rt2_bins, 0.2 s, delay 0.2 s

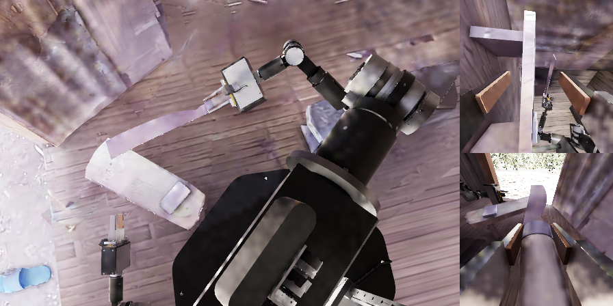R 392 -291 272, 47 78 -42, 87 -48 8, 34. L 437 165 134, 61 -78 13, -4 14 99, 62. Camera 90 16 1359, 14 -20 -97, -80 -59 0

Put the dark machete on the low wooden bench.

0 135 171 123 125 129 117 255 128 128 128 128 128 128 38
